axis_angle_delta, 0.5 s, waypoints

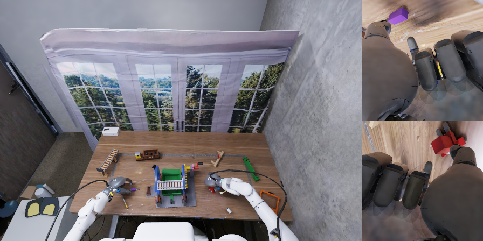R 462 -249 71, 30 -35 -89, -75 -66 1, 40, tips -75 -137 228, -73 -186 229, -35 -148 128, -15 -150 123, 1 -156 117. L 460 316 46, 7 -36 -93, 99 16 1, 33, tips -59 149 220, -58 192 221, -27 155 120, -5 155 118, 13 161 109. Camera -129 -55 1312, 70 1 -71, 1 -100 -1

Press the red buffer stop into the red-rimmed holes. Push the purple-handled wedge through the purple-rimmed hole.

right position: 0.4 -0.6 -2.7; rotation: 0.74 0.55 -0.38 0.5; gripper: 4.2; thumb: 0.0 0.0 0.0; index: 0.0 0.1 0.0; middle: 0.0 0.0 0.0
left position: 0.3 -0.6 -2.7; rotation: -0.66 -0.12 -0.74 1.1; gripper: 3.4; middle: 0.0 0.0 0.0; little: 0.0 0.0 0.0
